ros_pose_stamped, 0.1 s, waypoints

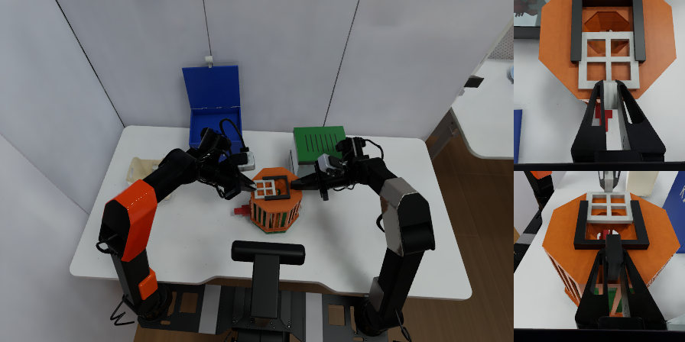R 299 -81 185, -13 96 -25, 99 14 2, 12. L 281 41 192, 11 -73 -67, -99 -14 0, 11. Camera -150 5 933, 55 3 -84, 6 -100 0
right_pose: {position: {x: 0.2995, y: -0.0810, z: 0.1852}, orientation: {x: -0.513, y: -0.602, z: -0.406, w: 0.458}}
right_gripper: {position: 0.0120}
left_pose: {position: {x: 0.2814, y: 0.0408, z: 0.1922}, orientation: {x: 0.691, y: -0.599, z: 0.307, w: 0.264}}
left_gripper: {position: 0.0114}

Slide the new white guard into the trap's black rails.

right_pose: {position: {x: 0.2988, y: -0.0795, z: 0.1814}, orientation: {x: -0.519, y: -0.599, z: -0.399, w: 0.460}}
right_gripper: {position: 0.0000}
left_pose: {position: {x: 0.2841, y: 0.0324, z: 0.1912}, orientation: {x: 0.694, y: -0.599, z: 0.306, w: 0.259}}
left_gripper: {position: 0.0000}
